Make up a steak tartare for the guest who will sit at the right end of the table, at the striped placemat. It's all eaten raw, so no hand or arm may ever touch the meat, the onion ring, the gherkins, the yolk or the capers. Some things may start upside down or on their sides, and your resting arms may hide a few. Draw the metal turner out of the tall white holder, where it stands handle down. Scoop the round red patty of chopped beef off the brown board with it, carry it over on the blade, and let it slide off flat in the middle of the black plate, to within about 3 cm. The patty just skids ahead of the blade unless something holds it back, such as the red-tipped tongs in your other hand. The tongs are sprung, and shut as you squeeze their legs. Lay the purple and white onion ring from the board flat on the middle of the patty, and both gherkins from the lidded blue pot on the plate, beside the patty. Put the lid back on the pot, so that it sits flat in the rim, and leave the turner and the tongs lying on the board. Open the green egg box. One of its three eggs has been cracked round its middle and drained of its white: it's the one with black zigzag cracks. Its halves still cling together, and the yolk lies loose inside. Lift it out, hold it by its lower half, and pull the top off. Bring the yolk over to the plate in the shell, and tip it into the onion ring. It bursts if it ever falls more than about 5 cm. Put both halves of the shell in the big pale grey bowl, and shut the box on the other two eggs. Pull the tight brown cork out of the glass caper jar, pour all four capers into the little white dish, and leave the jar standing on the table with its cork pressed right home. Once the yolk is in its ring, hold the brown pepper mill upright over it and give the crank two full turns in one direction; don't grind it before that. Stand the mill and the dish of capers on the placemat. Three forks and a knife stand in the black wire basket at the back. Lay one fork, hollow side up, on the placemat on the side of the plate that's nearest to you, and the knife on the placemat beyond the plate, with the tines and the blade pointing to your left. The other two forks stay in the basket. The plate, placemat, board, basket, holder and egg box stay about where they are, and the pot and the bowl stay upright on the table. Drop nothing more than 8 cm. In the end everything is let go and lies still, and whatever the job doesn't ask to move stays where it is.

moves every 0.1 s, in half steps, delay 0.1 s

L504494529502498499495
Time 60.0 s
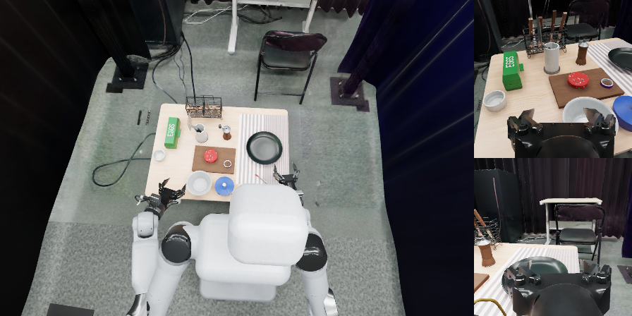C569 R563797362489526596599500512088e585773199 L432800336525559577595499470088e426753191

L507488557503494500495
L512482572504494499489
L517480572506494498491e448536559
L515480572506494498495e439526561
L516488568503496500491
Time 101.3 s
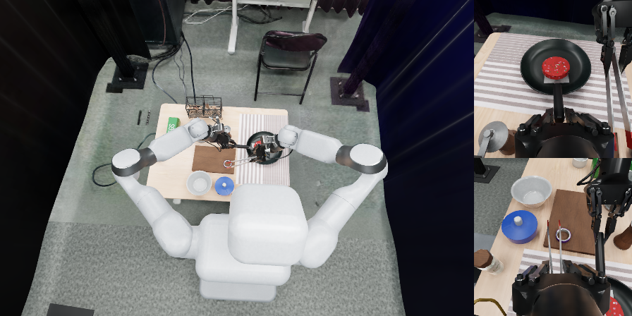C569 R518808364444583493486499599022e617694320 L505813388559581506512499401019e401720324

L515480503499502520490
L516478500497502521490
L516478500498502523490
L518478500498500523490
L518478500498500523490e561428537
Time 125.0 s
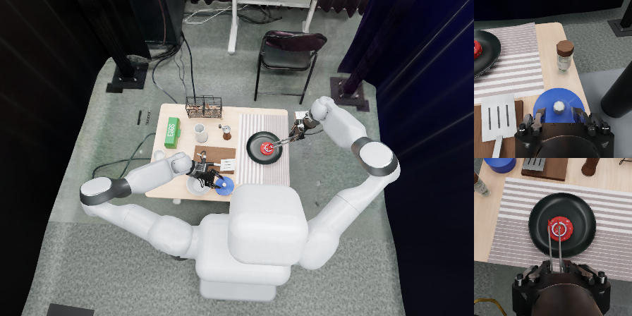C569 R572797389471596497488500599020e618683315 L487821335560580489482499402045e380718295

L508516493
L506514495
L506514495
L506514495
L503512495
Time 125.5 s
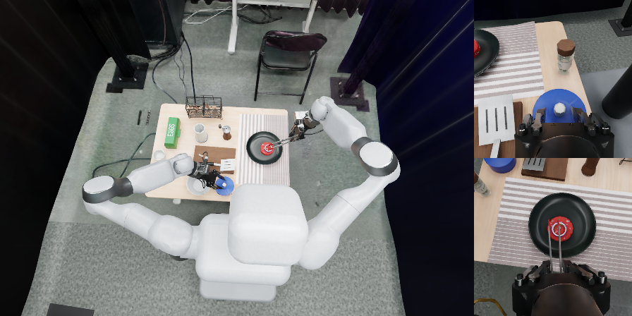C569 R572797389471596497488500599020e618683315 L489823335560580489482499402045e380719296

L500506497498502501460
L500504497498500501460
L500504497500500500467e499510496
L499502498500500500479e499508496
L499502498500500500479
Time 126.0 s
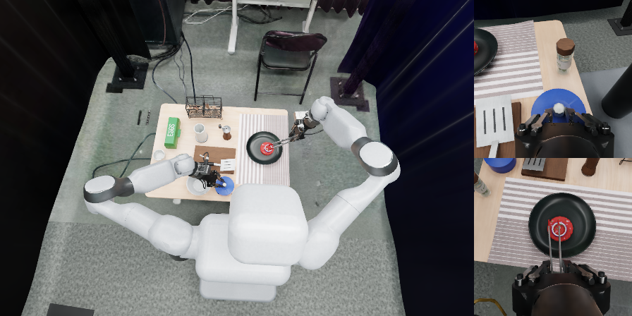C569 R572797389471596497488500599020e618683315 L489824335559580488482499402022e381720296

L500502497500500500479
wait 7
R475500487500494497500 L499484498
R451500474500486497500 L499466498
R435500464500482500500 L497448508
R435500464502482499500 L492444515
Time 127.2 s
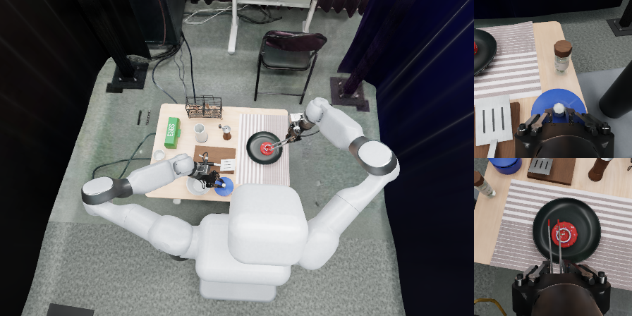C569 R566797385473596495482500598020e617682316 L488821334559580488482498402022e380719295

R437500464502482499500 L489446518
R435498464500482500500e491500508 L473458526501498502490
R437500464502482499500e489502509 L456468535
R436502463502482499500 L449474542501496502490
R436502463499482498507 L447474543503494503490e491498474
